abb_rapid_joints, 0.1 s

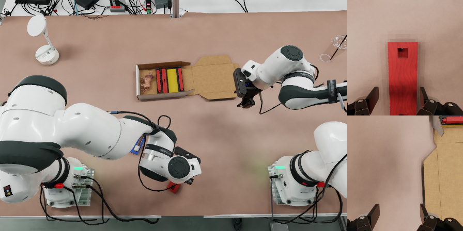R joints -78 46 99 -157 -55 140 -26, 320 -284 139, -2 26 -97, 100 7 0, 70. L joints -72 25 -20 -131 22 154 -79, -27 8 29, -2 1 -100, -50 -87 1, 70. Camera -91 14 1037, 34 1 -94, 0 -100 -1
T_ROB_R: MoveAbsJ [-78.3,46.1,98.9,-156.8,-54.6,139.5,-26.4], vmax, fine, tool0;
T_ROB_R: g_MoveTo 69.5;
T_ROB_L: MoveAbsJ [-71.7,25.5,-19.6,-131.4,21.8,153.8,-78.8], vmax, fine, tool0;
T_ROB_L: g_MoveTo 70.3;

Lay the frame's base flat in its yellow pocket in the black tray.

T_ROB_R: g_MoveTo 69.9;
T_ROB_L: MoveAbsJ [-74.4,28.0,-17.2,-129.5,24.4,154.5,-81.5], vmax, fine, tool0;
T_ROB_L: g_MoveTo 69.9;
